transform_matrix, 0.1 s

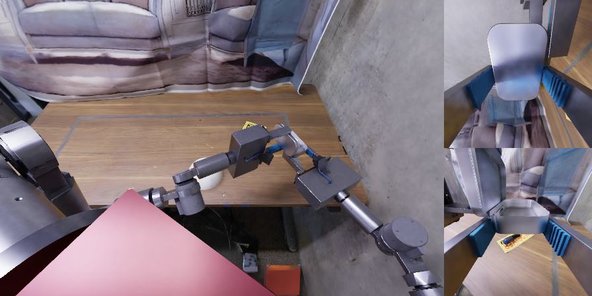R 491 77 230, 47 88 -7, 88 -47 1, 60. L 473 126 274, 88 -47 -9, -7 5 -100, 62. Base. Head 34 52. Camera 45 43 735, 52 35 -78, 56 -83 0
right matrix: 0.024 0.884 0.467 0.491 0.067 -0.468 0.881 0.077 0.997 0.010 -0.071 0.230; gripper: 0.060
left matrix: -0.473 -0.072 0.878 0.473 -0.881 0.053 -0.470 0.126 -0.013 -0.996 -0.089 0.274; gripper: 0.062
base: 0.000 0.000 0.000
head: 0.598 0.900

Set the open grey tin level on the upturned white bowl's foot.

right matrix: 0.028 0.885 0.465 0.490 0.063 -0.466 0.883 0.077 0.998 0.005 -0.069 0.231; gripper: 0.074
left matrix: -0.473 -0.073 0.878 0.473 -0.881 0.053 -0.470 0.126 -0.013 -0.996 -0.089 0.274; gripper: 0.055
